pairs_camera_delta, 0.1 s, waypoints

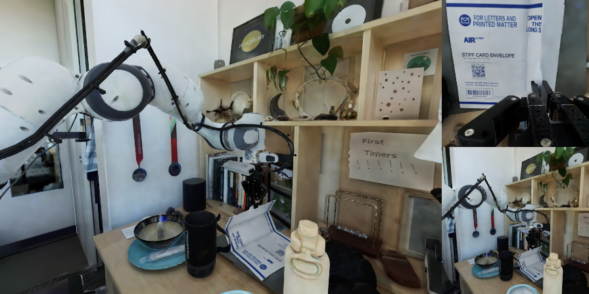R 130 223 763, 4 99 12, -55 -8 83, 9. Camera 484, -1 -99 -12

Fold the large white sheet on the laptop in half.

position x=-3 y=-3 z=-27 rotation rx=+0.1 ry=+0.2 rz=+2.2 grip=-9
